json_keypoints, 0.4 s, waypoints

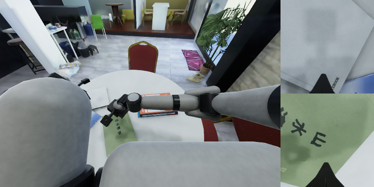R 385 201 71, 14 25 -96, 50 82 28, 0. L 513 421 69, 13 -47 -87, -59 -74 31, 0. Base. Camera 64 60 590, 69 0 -72, 0 -100 0
{"right": {"points": [368.5, 171.5, 186.1, 380.2, 193.1, 68.2, 390.2, 209.5, 73.9]}, "left": {"points": [497.4, 477.6, 174.2, 506.9, 413.9, 72.4, 518.8, 428.8, 66.2]}, "base": [0.0, 0.0, 0.000]}

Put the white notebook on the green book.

{"left": {"points": [497.4, 477.4, 174.3, 506.9, 413.7, 72.6, 518.8, 428.6, 66.3]}, "base": [-5.3, 19.8, -0.030]}
